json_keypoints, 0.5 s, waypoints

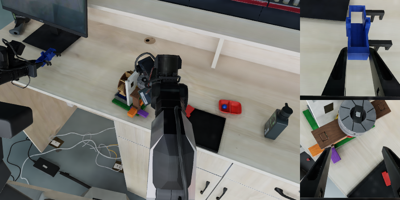R 354 -244 139, 64 35 -69, 61 -77 18, 67. L 451 246 81, 91 -15 -39, -16 -99 0, 29. Camera -140 -330 704, 62 11 -78, 20 -98 2
{"right": {"points": [277.8, -285.8, 221.7, 327.9, -210.3, 131.7, 381.1, -277.9, 147.0]}, "left": {"points": [341.8, 264.4, 126.9, 447.0, 222.0, 80.8, 455.0, 270.3, 80.5]}}

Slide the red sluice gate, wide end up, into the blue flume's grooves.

{"right": {"points": [276.6, -302.0, 212.5, 318.0, -261.8, 101.3, 374.3, -291.4, 134.8]}, "left": {"points": [326.7, 101.7, 192.6, 428.5, 55.3, 145.3, 437.9, 91.1, 145.1]}}
